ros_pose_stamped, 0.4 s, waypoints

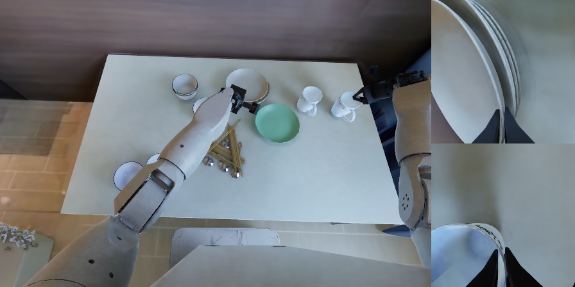R 692 -535 104, 40 22 -89, 39 -92 -6, 7. L 704 -46 60, 56 -29 -78, -69 35 -63, 5. Base. Head 0 67. Camera 159 60 841, 39 -1 -92, 1 -100 1
right_pose: {position: {x: 0.6917, y: -0.5346, z: 0.1043}, orientation: {x: -0.954, y: -0.186, z: -0.222, w: 0.073}}
right_gripper: {position: 0.0065}
left_pose: {position: {x: 0.7040, y: -0.0456, z: 0.0601}, orientation: {x: -0.492, y: 0.804, z: -0.286, w: 0.174}}
left_gripper: {position: 0.0048}
base: {forward: 0.0000, left: 0.0000, turn_left: 0.000}
head: {pan: 0.000, tilt: 1.162}

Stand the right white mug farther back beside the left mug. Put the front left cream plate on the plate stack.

right_pose: {position: {x: 0.6924, y: -0.5319, z: 0.1013}, orientation: {x: -0.954, y: -0.186, z: -0.221, w: 0.076}}
right_gripper: {position: 0.0000}
left_pose: {position: {x: 0.7046, y: -0.0486, z: 0.0583}, orientation: {x: -0.491, y: 0.803, z: -0.288, w: 0.174}}
left_gripper: {position: 0.0000}
base: {forward: 0.0000, left: 0.0000, turn_left: 0.001}
head: {pan: 0.000, tilt: 1.164}
